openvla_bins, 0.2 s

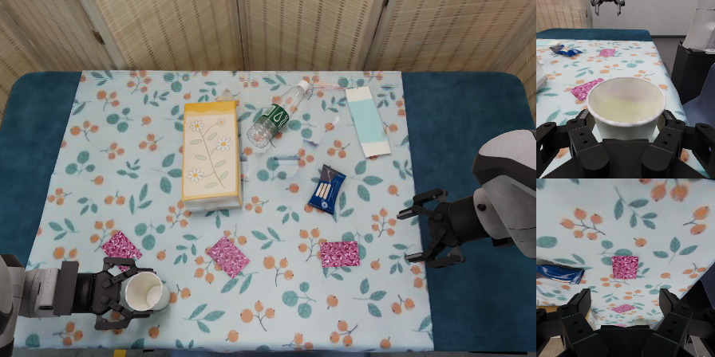R 274 115 751, -61 35 71, 6 91 -40, 75. L -243 233 775, 94 10 32, 4 92 -40, 67. Camera 870, -1 -40 -92

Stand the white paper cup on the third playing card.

128 128 128 128 128 128 226 128 128 128 128 128 128 203
